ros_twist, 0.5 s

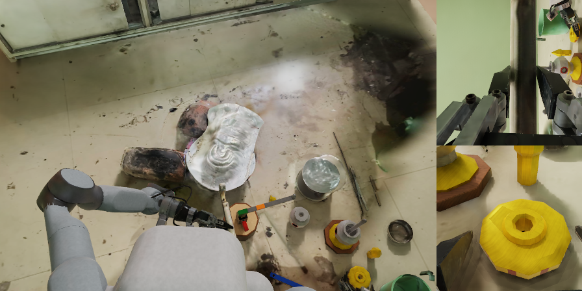R 184 -597 18, 78 -38 -50, -44 -90 0, 101. L 286 -79 280, -27 -96 0, 0 0 -100, 26. Camera -7 -37 1476, 45 1 -89, 5 -100 2

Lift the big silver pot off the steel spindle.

right_twist: {linear: {x: -0.055, y: 0.078, z: 0.146}, angular: {x: 0.01, y: 0.26, z: -0.40}}
right_gripper: {position: 0.101}
left_twist: {linear: {x: 0.000, y: 0.000, z: 0.000}, angular: {x: 0.00, y: 0.00, z: 0.00}}
left_gripper: {position: 0.000}
